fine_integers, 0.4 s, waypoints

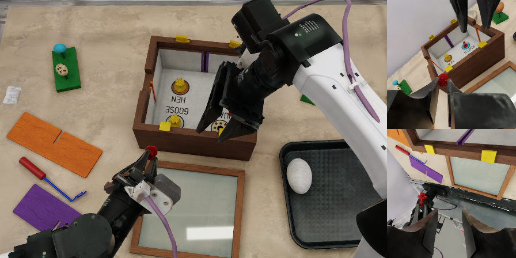R 271 -34 228, -5 51 -86, -27 -84 -48, 40. L 217 78 222, 87 -48 -11, -47 -74 -47, 13. Camera 0 2 855, 40 0 -92, -1 -100 0
27074,-3422,22799,-25934,3400,1632,3955,21716,7840,22172,20407,-11219,20956,1250

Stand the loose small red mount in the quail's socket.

28018,-9718,21896,-27130,1646,-2210,4048,23034,6560,21949,20184,-11913,20315,534
